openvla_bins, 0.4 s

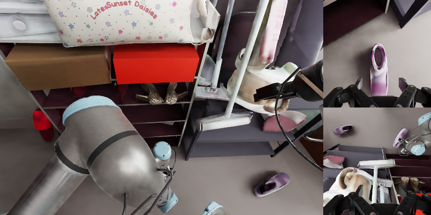R 305 -29 482, -11 17 98, -99 7 -12, 87. L -10 363 957, -4 61 79, 91 34 -21, 88. Camera 1134, 6 -63 -77

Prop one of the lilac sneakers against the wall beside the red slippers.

128 128 128 128 128 128 253 126 158 166 128 128 128 255
